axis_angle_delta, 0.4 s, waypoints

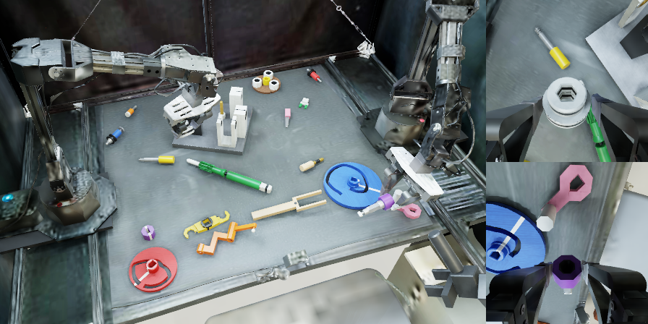R -254 -279 77, -2 30 -95, -100 -6 0, 34. L 59 155 145, 25 30 -92, 49 -86 -15, 48. Camera -712 228 864, 64 -19 -74, -29 -96 0

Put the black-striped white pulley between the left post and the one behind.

right position: 0.0 0.0 0.0; rotation: 0.48 0.88 0.03 0.1; gripper: 0.0
left position: 2.4 -6.2 0.6; rotation: -0.53 0.62 0.57 31.5; gripper: 0.3
